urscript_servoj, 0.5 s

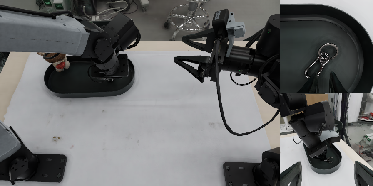R joints 18 64 23 31 -52 -8, 246 -86 204, 32 94 -11, 95 -33 -1, 68. L joints -42 99 59 -35 -14 -44, 291 105 39, 37 0 -93, 6 -100 2, 17. Camera -80 -1 554, 50 3 -86, 4 -100 -1
servoj([0.3220, 1.1230, 0.4023, 0.5391, -0.9040, -0.1311]) # right
rq_move(79) # right
servoj([-0.7374, 1.7213, 1.0352, -0.6022, -0.2525, -0.7633]) # left
rq_move(211) # left

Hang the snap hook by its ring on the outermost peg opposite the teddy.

rq_move(76) # right
servoj([-0.7387, 1.7361, 1.0051, -0.5822, -0.2603, -0.7589]) # left
rq_move(209) # left
